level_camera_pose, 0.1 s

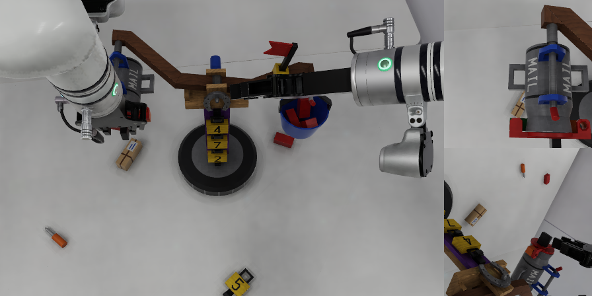R 32 438 309, -84 48 23, -53 -70 -47, 27. L -144 516 305, -5 97 26, 100 4 5, 29. Camera 799, 0 89 46, 100 0 0
R508610327416548523447430453027 L464629326495597526600504505029

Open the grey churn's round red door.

R508610327416548523447430453026 L464630327495596526600504505029
